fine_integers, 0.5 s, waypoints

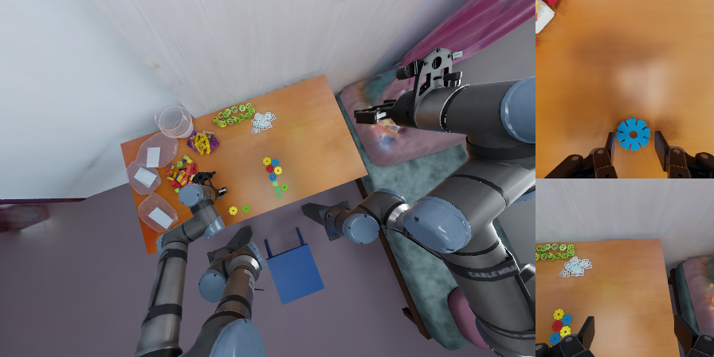R 378 -368 432, 50 0 -87, -3 -100 -1, 88. L 342 231 22, 0 0 -100, 0 -100 0, 48. Camera 249 -14 890, 9 -3 -100, -35 -94 -1
37817,-36763,43154,-30320,482,-8071,8758,34203,23064,2241,31383,-28,77,4804

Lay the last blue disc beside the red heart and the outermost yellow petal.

37801,-36761,43167,-30315,536,-8132,8760,34137,23204,1237,31355,-55,206,4798
